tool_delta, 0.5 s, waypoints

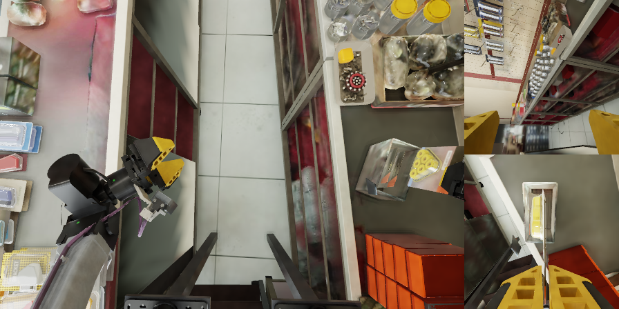R 373 489 14, 1 99 13, 94 3 -35, 2. L -141 538 66, 84 17 51, 0 95 -30, 83. Camera 697, -4 99 13, 100 4 0

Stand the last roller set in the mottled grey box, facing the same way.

R497510505495496503498 L503497500501504499501
